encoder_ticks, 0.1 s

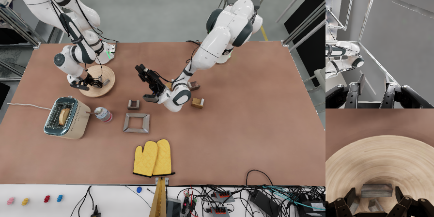R joints 19 -4 -20 -169 8 158 6, 294 -513 35, -12 6 -99, -23 -97 -3, 83. L joints -38 52 -3 -87 -126 62 43, 410 -94 406, -34 -58 74, 38 63 67, 44. Camera 828 28 931, -35 -1 -94, 0 100 -1
2267,1999,1823,129,2140,3845,2122,83,1619,2640,2013,1061,610,2752,2535,44

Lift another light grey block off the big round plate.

2266,2004,1823,127,2133,3858,2123,74,1619,2640,2012,1061,610,2752,2535,44
